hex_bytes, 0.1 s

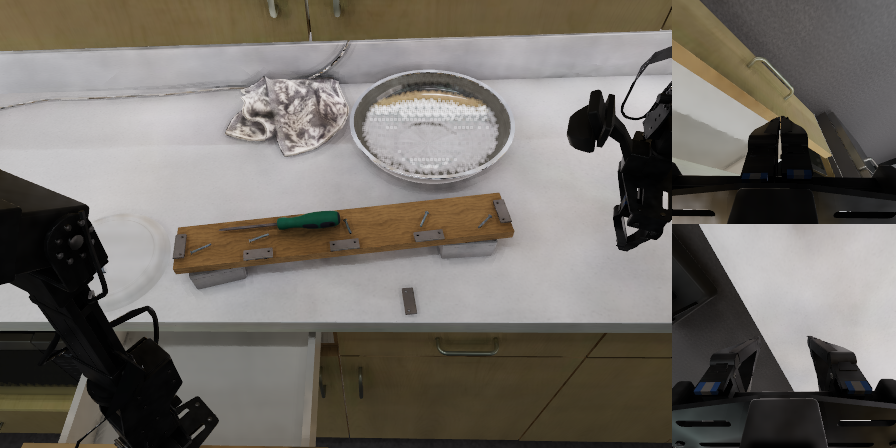R 369 580 430, 0 100 -1, 37 1 93, 62. L -276 719 164, -26 97 4, -66 -14 -73, 0. Camera 715, -4 79 61, 100 6 0

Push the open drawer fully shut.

8008008008008008000798337DD8B880280880DFFF
